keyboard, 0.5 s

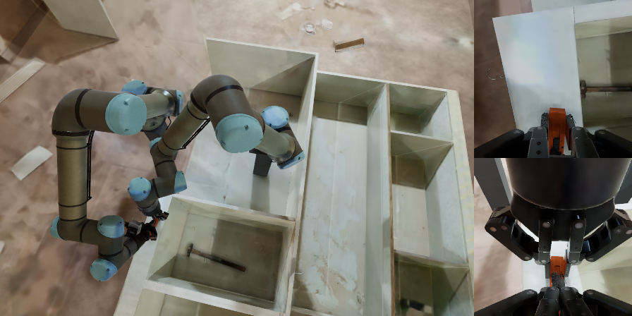R -366 1132 157, 21 80 57, 94 0 -34, 0. L -354 1152 187, -6 98 -17, 94 0 -34, 21. Camera 1586, 0 93 38, 100 0 0

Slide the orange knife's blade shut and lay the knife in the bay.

R> a66 r76 s3 k4 e5 j3 L> x21
